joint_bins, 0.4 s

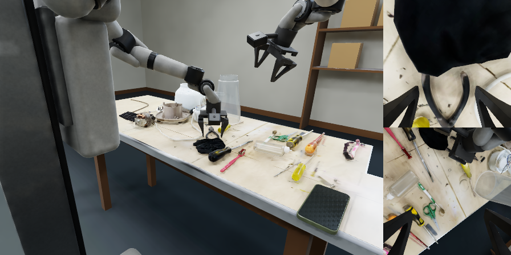R joints -49 57 -37 -84 -11 -59 -71, 475 -209 272, 6 42 -91, 37 84 41, 89. L joints -41 13 -67 -76 -44 6 -72, 441 -33 18, 0 0 -100, -65 76 0, 68. Camera -205 -538 337, 68 65 -34, 69 -72 0

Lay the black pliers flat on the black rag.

128 128 128 128 128 128 128 255 129 127 128 130 127 127 129 121
